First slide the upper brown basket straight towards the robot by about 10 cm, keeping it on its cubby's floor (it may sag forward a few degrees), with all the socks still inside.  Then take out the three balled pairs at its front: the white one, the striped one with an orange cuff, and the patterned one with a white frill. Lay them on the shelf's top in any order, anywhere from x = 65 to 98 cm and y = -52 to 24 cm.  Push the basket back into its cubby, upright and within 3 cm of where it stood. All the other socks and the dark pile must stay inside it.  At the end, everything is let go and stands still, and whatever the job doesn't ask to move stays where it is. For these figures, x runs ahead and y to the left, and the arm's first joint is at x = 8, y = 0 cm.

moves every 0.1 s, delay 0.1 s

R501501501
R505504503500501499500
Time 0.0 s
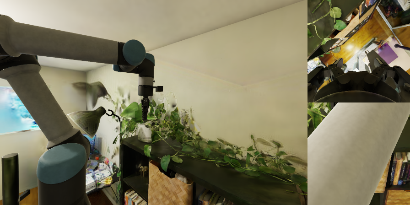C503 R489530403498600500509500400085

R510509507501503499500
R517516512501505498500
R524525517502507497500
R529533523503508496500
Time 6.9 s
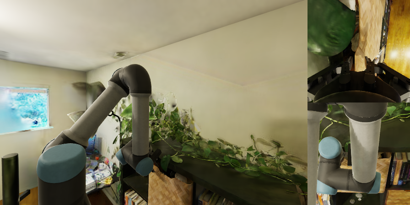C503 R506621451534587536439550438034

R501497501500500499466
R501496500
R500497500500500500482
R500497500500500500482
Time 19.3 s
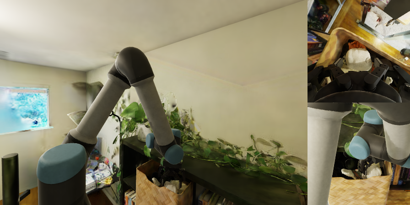C503 R526624413496599491402498519085

R499508499
R498508499
R498508499
R498508499
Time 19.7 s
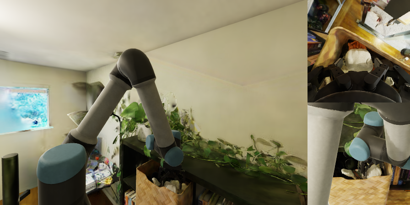C503 R526626413496599491402498519085

R499507499
R499507499
R499506499
R499505499
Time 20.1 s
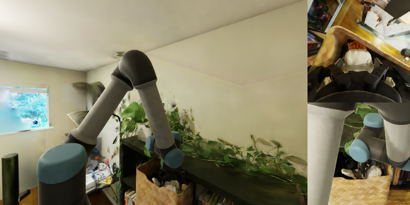C503 R526628413496599491402497519085

R499505499
R499505499
R499505499
R499505499
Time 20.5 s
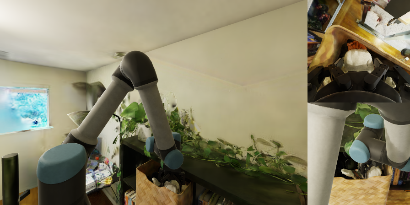C503 R526629413496599491402497519085

R499504499
R499503499
R499502499
R499501499499500501460
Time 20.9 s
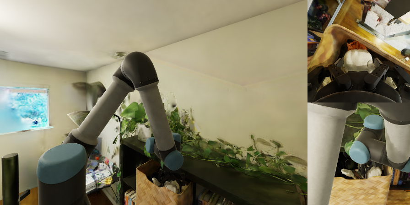C503 R526630413496599491402497519085

R499500499499500501460
R499499499499500500460
R500498499
R500497500500500500460
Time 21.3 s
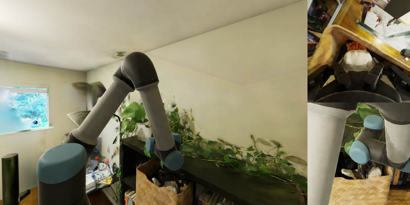C503 R526630413495599490402497519065

R500496500500500500460
R500496501500500500460
R501496501500500500460
R501497501
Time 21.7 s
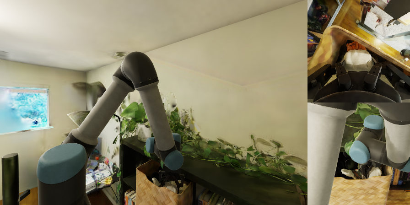C503 R526630413495599490402497519062

R501497501
R502497501
R502497501
R502498501
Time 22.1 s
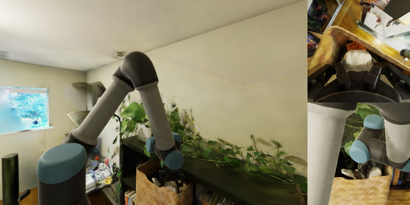C503 R526629413495599490402497519061

R501499501
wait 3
R501488501
R501475502
R502459502501500500490
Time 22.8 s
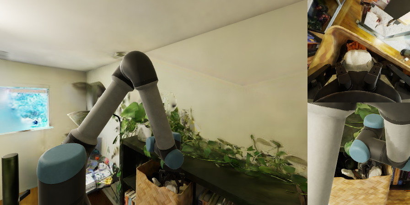C503 R526628413495599490402497519061

R502447502501501499490
R502433502502502499490
R503422501502503499490
R513416498503505498490
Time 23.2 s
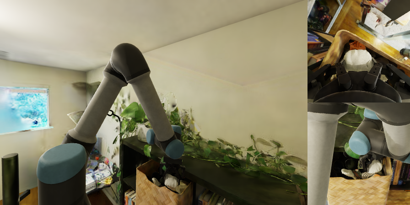C503 R527616414496599491402498519061

R523414495504505498490
R535416492504506498490
R530437493503505499490
R537439491503505499490
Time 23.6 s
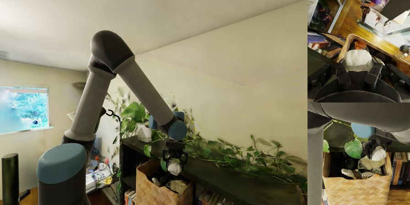C503 R532596413497600494403499523061

R527457493503503499490
R520471495502502499490
R512483496
R506492498
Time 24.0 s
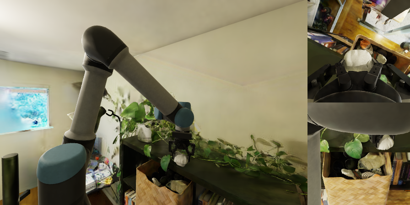C503 R539585412498600496403499526061

R503497499
R501499499
hold
hold
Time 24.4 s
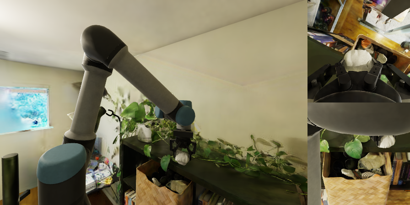C503 R540583411498600496404499526061

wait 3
R508500500
R530501499500501500490
R561503497501502500490
R596507493
R625514486502503500490
R605513487
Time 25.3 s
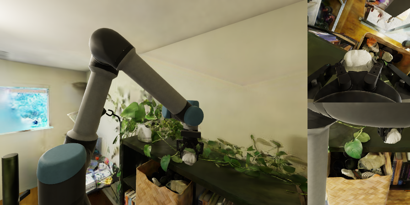C503 R552583411499600497404499527061

R616520479502503499490
R619526472502503499490
R594523476
R595528471
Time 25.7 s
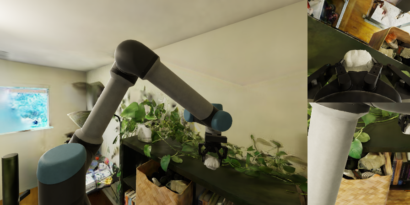C503 R581587406499600499404500530061

R585528470501502500490
R570526473
R550520480
R530515487
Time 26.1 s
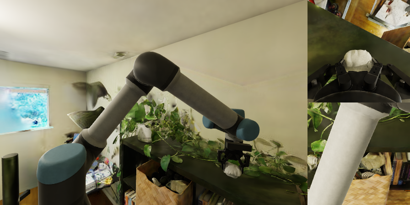C503 R601592400500600500405500531061

R516510493
R507507497
R503505499
R501504499
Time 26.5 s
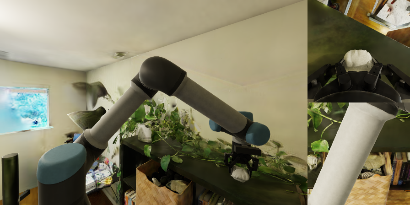C503 R607594397500600500405500532061

R500504500
R499503500
hold
hold
